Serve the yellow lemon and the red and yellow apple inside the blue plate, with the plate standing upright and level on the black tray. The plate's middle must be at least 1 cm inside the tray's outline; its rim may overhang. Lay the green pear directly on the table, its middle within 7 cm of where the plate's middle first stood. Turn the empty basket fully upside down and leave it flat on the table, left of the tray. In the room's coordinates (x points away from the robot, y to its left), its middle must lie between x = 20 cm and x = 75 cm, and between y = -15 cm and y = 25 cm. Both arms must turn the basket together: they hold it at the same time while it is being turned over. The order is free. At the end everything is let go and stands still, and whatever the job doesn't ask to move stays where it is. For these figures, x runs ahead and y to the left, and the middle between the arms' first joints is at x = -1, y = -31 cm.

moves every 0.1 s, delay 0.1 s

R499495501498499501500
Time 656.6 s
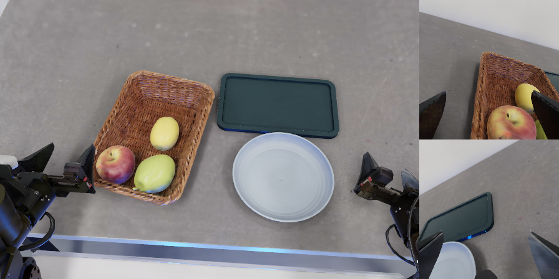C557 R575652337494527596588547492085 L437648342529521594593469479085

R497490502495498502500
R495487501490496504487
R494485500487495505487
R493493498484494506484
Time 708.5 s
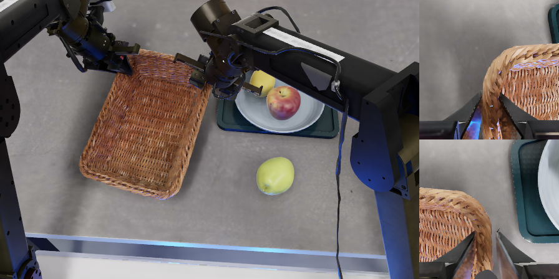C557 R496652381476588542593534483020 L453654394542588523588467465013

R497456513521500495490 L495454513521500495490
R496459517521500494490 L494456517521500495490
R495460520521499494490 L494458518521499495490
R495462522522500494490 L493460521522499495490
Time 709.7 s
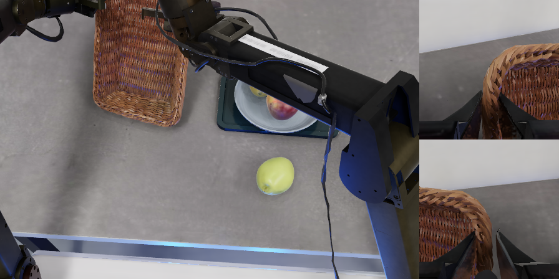C557 R488621406492536593599516502020 L445623419557536574582484444013

R494474528523501493490 L491471526523500494490
R495474526523501493490 L492470524523500494490
R496473525523501493490 L492470522523500494490
R497478522523501493490 L493475519523500494490
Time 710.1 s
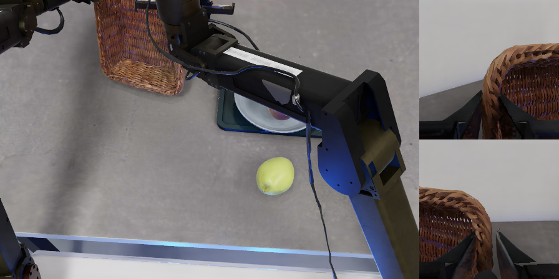C557 R485616415494511599600507505020 L442617429559511580581493441013

R498481520523502493490 L494479517523500494490
R499486516523501493490 L495483513523500494490
R500488513523501493490 L497486510524500494490
R501497509522501493490 L498495506522500494490
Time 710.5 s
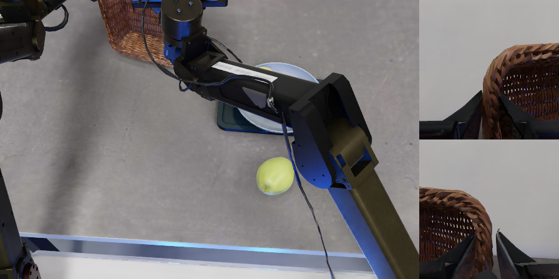C557 R483614421495486599600498505020 L441615435559486579580502440013

R502505506520501494490 L498503503520500495490
R503510504514501496490 L500508500514500497490
R504510503508500497490 L501508499508500498490
R503508497503501497490 L499507493503499500490
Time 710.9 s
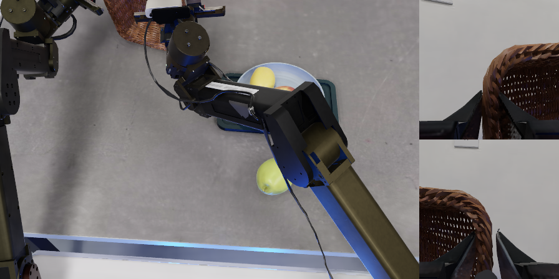C557 R482618421494469595600492504020 L440619435558468575580509441013

R501509492500501496490 L498508488501499502490
R499514484497503494490 L495513481498499505490
R497518478495505493490 L493518475496499507490
R496522474492506492490 L491522473494498509490
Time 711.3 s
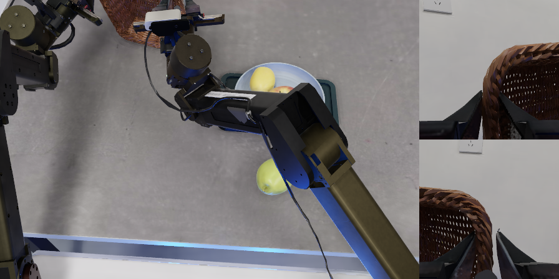C557 R481620415493468594599489504020 L438620428557467575581514444013

R496524473490506492490 L491524473493497510490
R496526474488507492490 L491526475491496510490
R495528475488507493490 L490529476490496509490
R495531475487507493490 L490532478489495508490
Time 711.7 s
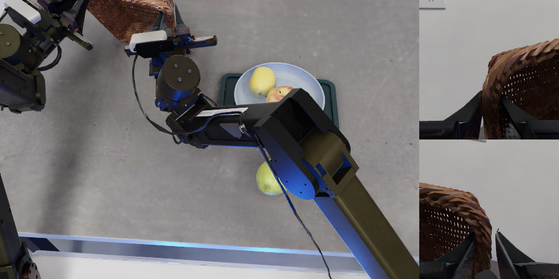C557 R478626403496478597598482500019 L435625416557476578582524447013

R496533476487507493490 L490534478488494508490
R497533479488507493490 L491534480488494507490
R499531484490507494490 L492533483489495505490
R500526490492506494490 L494528487490496503490
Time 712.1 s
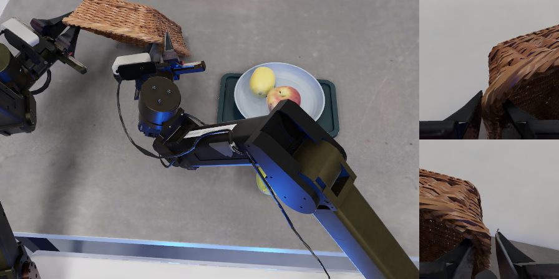C557 R474634393502489599597477496019 L431633407554486583582531452013

R502522493494505495490 L495525490491496501490
R502520495496504496490 L496523492492497500490
R502518497497503497490 L496521494492497499490
R502516498497503497490 L496519495493497499490
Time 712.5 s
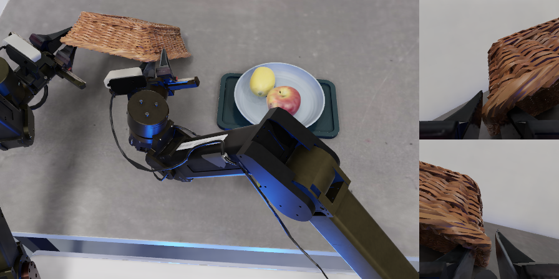C557 R473639389505494600596474493019 L430637403552490585582533454012

R503513500498502497490 L496516497493497498490
R503512500498502497490 L496515498493498497490
R502511501498502497490 L496515498493498497490
R502512500498503497490 L496515497494497498490
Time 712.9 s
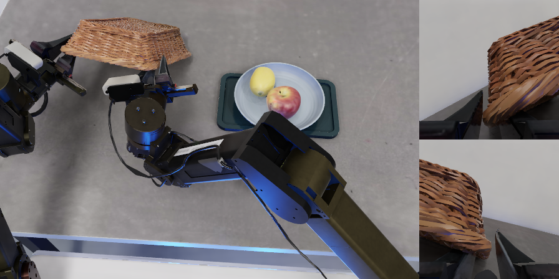C557 R473641388507495600596473492019 L430640402551491586582534455012

R502512500499503497490 L495516497494497497490
R502510501499502498520 L496514499493498496527
R503509503498501498520 L496512501492498496527
R502505504499500498517 L497509501493499497521
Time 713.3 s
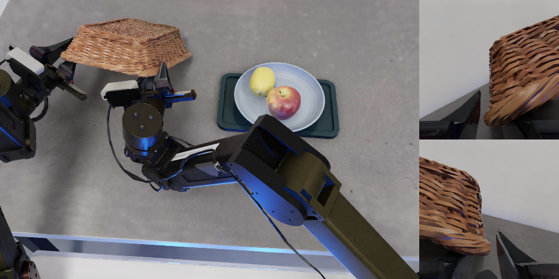C557 R474646386512498599594469488035 L429643401548493587584533456034

R497494505502497502500 L499505500496500498500
R496492505502497502500 L500502500497501498500
R496493504502497502500 L499502500498501498500
R496494504502497502500
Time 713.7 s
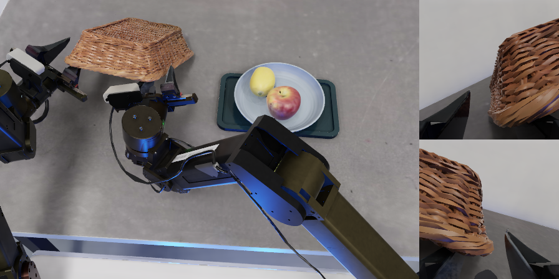C557 R475646387511497599594469489038 L429644401548495588584531456037

R497495502
R498497501
hold
hold
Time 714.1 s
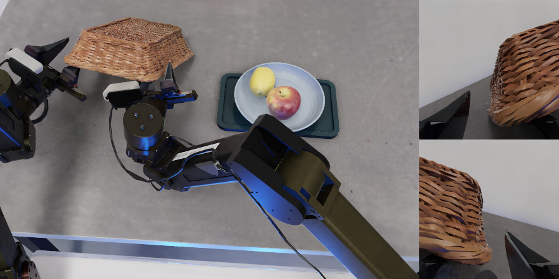C557 R474645388509496600595470490038 L428644401548495588584530455038

hold
R499507495499501503500 L500507496497503499500
R498514490497502506500 L500515491494505497500
R497524485495503509506 L500524487490508495506
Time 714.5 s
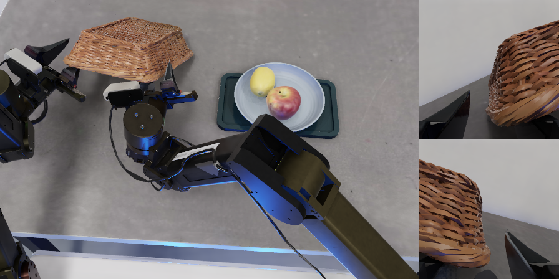C557 R473646387510497599596473490038 L428646400551497586583528452038

R496529483494503510506 L501529485488510495506
R497533485492502511500 L502533486486513495500
R498536486491501512500 L503535487485514496500
R499537488490500511500 L503536488486512498500
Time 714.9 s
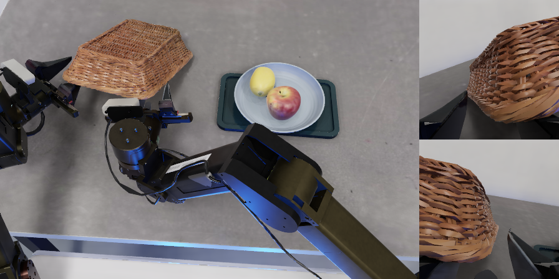C557 R471657381510507599598485491043 L428657396562507578577513438043

R500536488490500509500 L502536487488510500500
R499533488490500506500 L501533488489507504500
R498530488489500504500 L500531488490504506500
R497526487488500502500 L500527487491502508500
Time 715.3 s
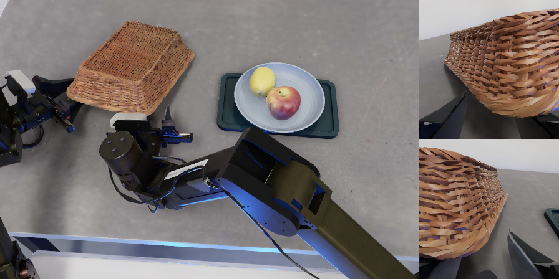C557 R470670377509521597599493492043 L428669392568520570571505430043

R497524486487500501500 L498524486492501509500
R496517481488500501500 L496517482493501509500
R496511477490500501500 L494512478493501509500
R494503472493499501500 L494505474496501506500
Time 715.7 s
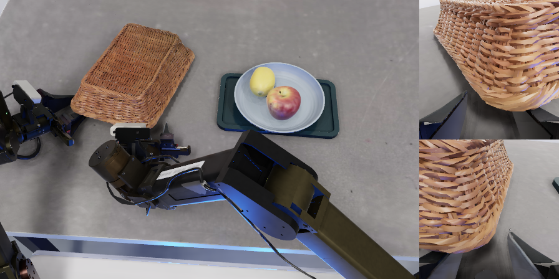C557 R468678371508535593600493494043 L426676386565534567570505429043

R494499470495498501500 L494503470497501504500
R494497469496496501500 L494501469498501504500
R495498469496494500500 L494498469498502504500
R497488471493490499514 L495487471495502505515
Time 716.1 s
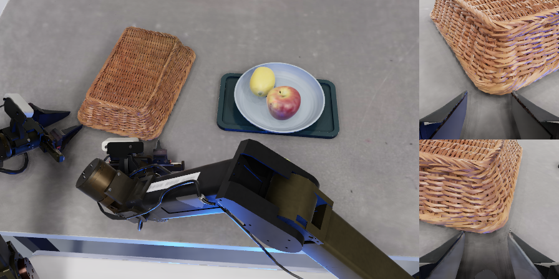C557 R465677360502541591600495500043 L422676375562541566571506430043

R498477473490487499514 L496478471492502506515
R499466480490488499520 L498472478492502507520
R500465486491489498513 L499472482491501507513
R503472490493492496514 L501474487492501505514
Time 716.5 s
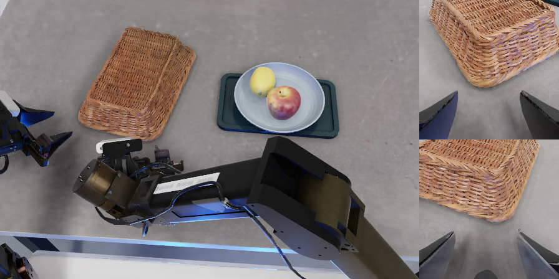C557 R463666352488552584599498516068 L420665368559551562569507428068

R504476493494494496508 L501477490493501504509
R504481496496496496508 L502483493495501502508
R502482498498498497505 L503485495497501501505
R502489500 L503492497
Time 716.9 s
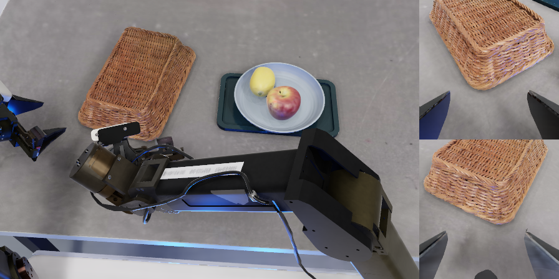C557 R463659350484558580597496522079 L420658366557557559569506428079

R503495500 L503497498
R503497500 L502500499
R502496500 L502500499
R502496500 L502500499
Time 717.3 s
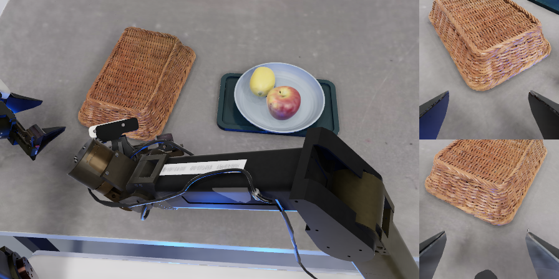C557 R463659350485559580597495522080 L420657366557557559569505428080

R502496501 L502500499
R502497501
R501498501
hold
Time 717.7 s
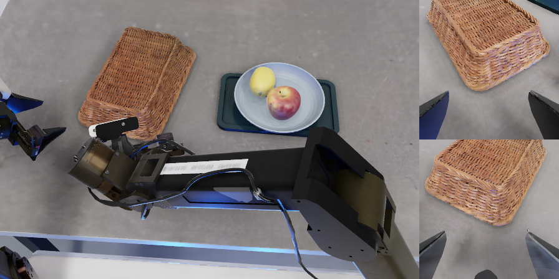C557 R463658350484559580597495522080 L420657365557557558569505427080

hold
hold
hold
hold
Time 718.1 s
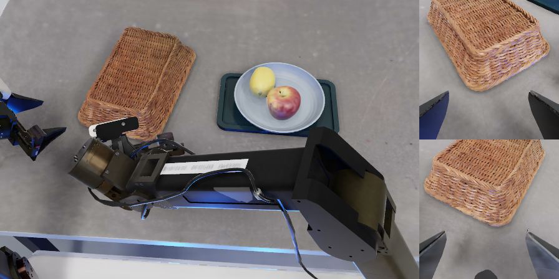C557 R463658350485558580597495522080 L420657365557557558569505427080

hold
hold
hold
hold
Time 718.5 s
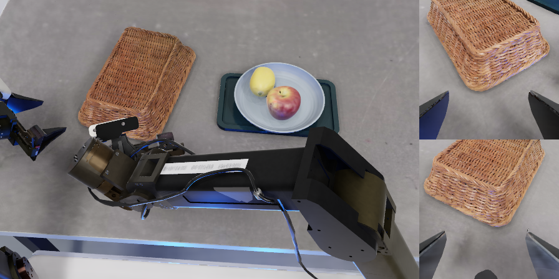C557 R463658350485558580597495522080 L420657365557557558569505427080

hold
hold
hold
hold
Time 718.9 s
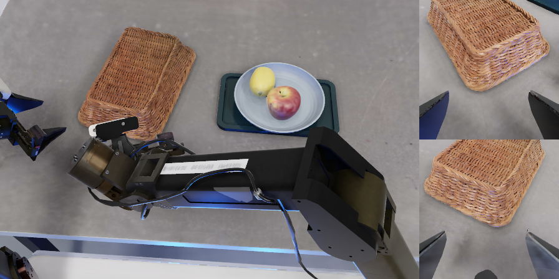C557 R463658350485558580597495522080 L420657365557557558569505427080

hold
hold
hold
hold
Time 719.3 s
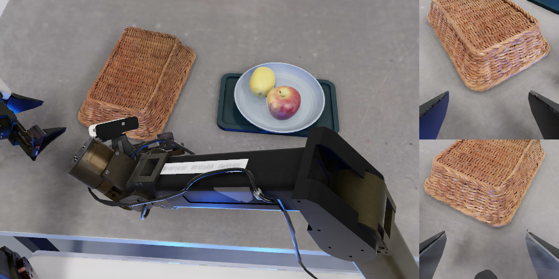C557 R463658350485558580597495522080 L420657365557557558569505427080

done
